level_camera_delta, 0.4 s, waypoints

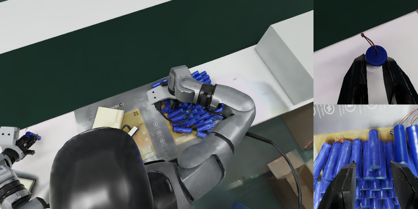R 40 678 273, -10 99 -5, -28 2 96, 39. L -462 713 161, 8 68 73, 100 -4 -7, 18. Camera 764, -2 93 37, 100 2 0

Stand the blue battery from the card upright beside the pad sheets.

R504498505502502500501 L492496496500498502482
